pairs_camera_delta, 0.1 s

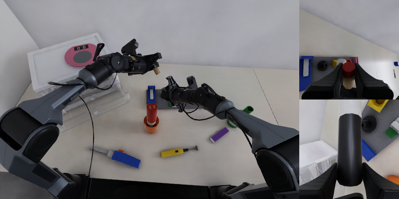R 76 -28 670, -47 -11 88, 37 88 31, 41. L 18 -143 609, 60 -15 78, 73 -29 -62, 19. Camera 709, 1 -53 -85

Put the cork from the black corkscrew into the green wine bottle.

R: position x=-4 y=-15 z=-4 rotation rx=-7.0 ry=-5.6 rz=+10.1 grip=-41 | L: grip=-19
